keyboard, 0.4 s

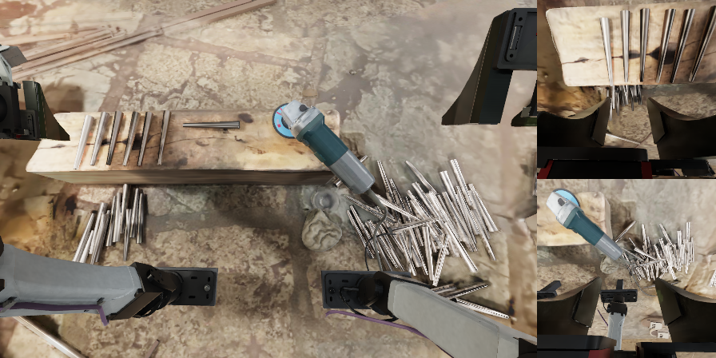R 286 246 154, 3 88 47, 100 -1 -4, 87. L -465 409 211, 2 93 37, 100 -1 -3, 60. Camera 703, 0 96 27, 100 0 0

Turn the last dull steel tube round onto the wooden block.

L> a1
